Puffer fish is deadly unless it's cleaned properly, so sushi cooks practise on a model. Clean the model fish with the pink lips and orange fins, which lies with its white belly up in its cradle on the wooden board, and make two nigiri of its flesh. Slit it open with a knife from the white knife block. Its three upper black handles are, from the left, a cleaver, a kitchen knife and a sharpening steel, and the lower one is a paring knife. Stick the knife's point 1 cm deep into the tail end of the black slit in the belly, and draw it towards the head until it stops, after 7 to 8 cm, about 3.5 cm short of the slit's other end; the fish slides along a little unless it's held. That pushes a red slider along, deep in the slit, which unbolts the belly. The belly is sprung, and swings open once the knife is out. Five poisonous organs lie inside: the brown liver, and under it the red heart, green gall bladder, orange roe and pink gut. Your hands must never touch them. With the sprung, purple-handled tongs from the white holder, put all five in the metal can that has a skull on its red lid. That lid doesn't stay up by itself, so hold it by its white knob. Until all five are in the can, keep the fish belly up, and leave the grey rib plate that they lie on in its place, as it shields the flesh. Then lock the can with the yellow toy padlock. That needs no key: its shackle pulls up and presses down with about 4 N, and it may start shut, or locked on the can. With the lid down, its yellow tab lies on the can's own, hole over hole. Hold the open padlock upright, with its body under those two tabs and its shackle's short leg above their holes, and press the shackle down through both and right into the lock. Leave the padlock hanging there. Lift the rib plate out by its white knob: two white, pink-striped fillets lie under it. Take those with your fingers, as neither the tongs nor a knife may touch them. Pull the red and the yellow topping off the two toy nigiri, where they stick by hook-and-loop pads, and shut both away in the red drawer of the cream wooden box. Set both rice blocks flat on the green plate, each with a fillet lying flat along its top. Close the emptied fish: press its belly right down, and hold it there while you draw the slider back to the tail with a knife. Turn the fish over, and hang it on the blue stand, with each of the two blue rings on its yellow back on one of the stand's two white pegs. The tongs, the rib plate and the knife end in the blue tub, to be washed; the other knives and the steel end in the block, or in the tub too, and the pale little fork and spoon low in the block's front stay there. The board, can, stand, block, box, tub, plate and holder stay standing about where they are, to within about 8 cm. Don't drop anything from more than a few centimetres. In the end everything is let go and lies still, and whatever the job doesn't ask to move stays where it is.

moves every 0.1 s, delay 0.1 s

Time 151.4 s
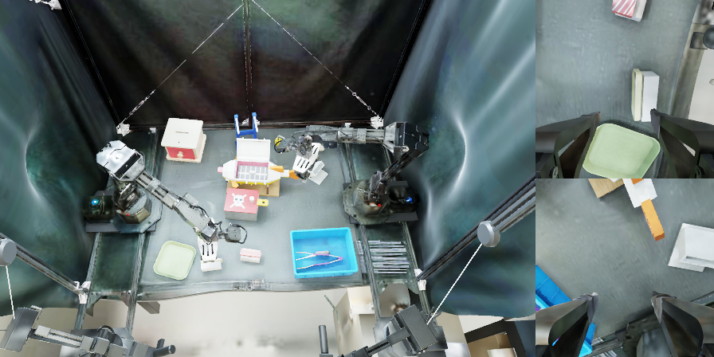C558 R539797444507599490449495414050 L451816373500600500488500599054

R489495531497506496500 L500509501
R488496534497505495500 L501509502
R487495541497507494500 L500509501
R490496533498506496500 L500509501
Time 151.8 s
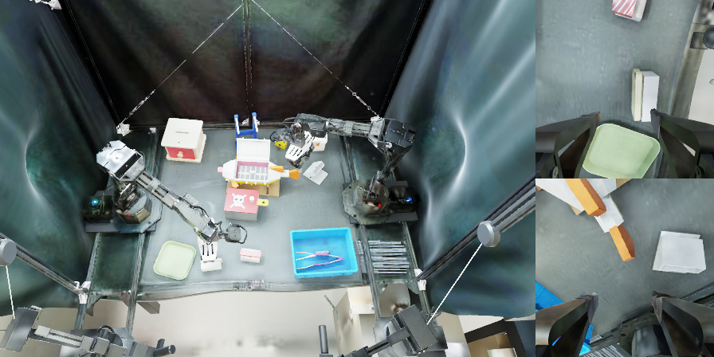C558 R536796456515598485442496419050 L451817373500600500488500599054

R490497533498505497500 L501509502
R490498537498504497500 L501509502
R489498544499505497500 L500509501
R493497534499504498500 L500509501
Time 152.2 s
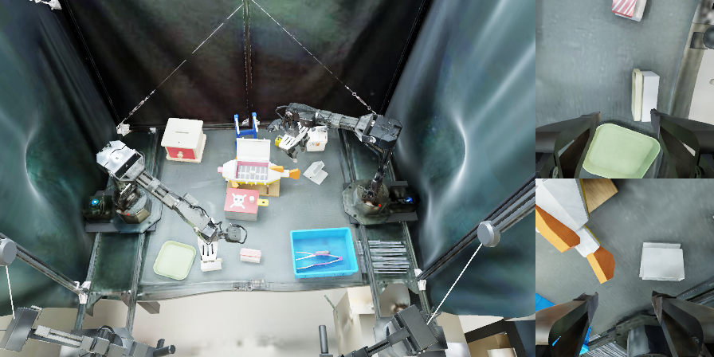C558 R533797466518597483438498421050 L451817373500600500488500599054

R493498534 L500508501
R492500537500501500500 L501509502
R492501544 L501508502
R495500534500502500500 L500509501
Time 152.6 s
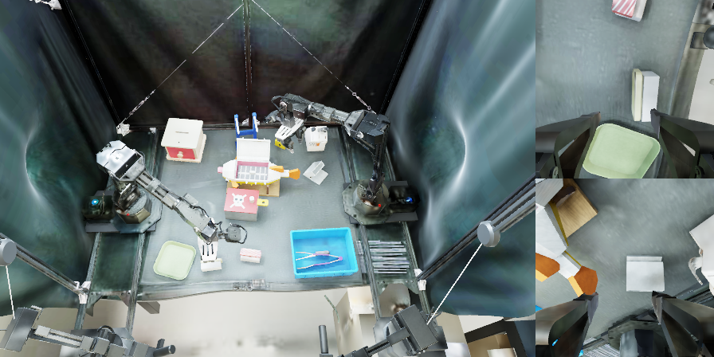C558 R531798478520596482437499422050 L451817373500600500488500599054

R496502534 L500508502
R494504537 L501508501
R493506543 L501509501
R496502533 L501509501
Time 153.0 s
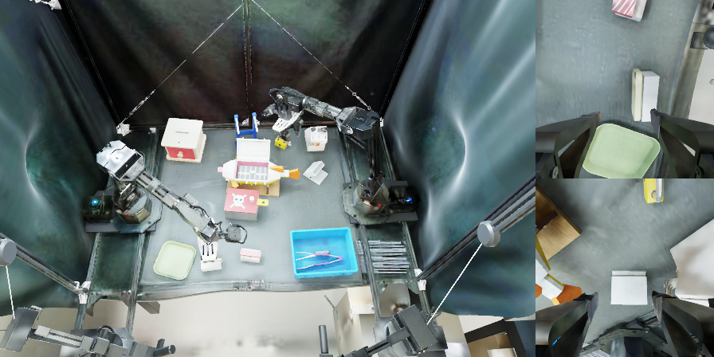C558 R529801489521596481437499423050 L451817373500600500488500599054

R496508526 L501509502
R494514521 L501508501
R494517520 L501508502
R497509515 L501506501
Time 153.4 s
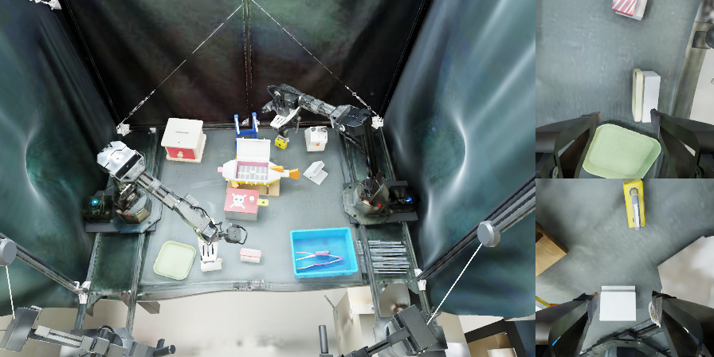C558 R528807495522596480436499423050 L451818373499600500488500599054

R497506512501501503500 L501505501
R497506511 L500505500
R497507510 L501505500
R498505510 L500505501
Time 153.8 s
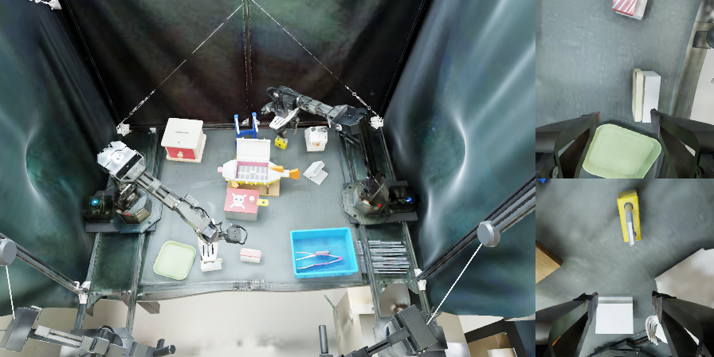C558 R527811497521596481436499423050 L451818373499600500488500599054

R498504509 L501504501
R499502509 L501505501
R499500509 L501504501
R499500508 L501504501
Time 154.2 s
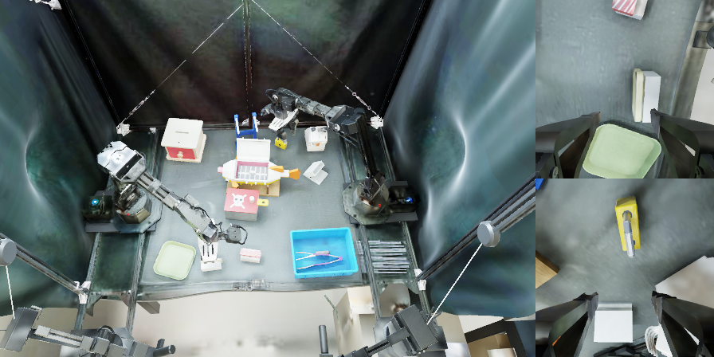C558 R527814498522596480436499423050 L451818373499600500488500599054

R499500508 L501505501
R498499508 L501504501
R499498508 L500505501
R499496507 L501505501
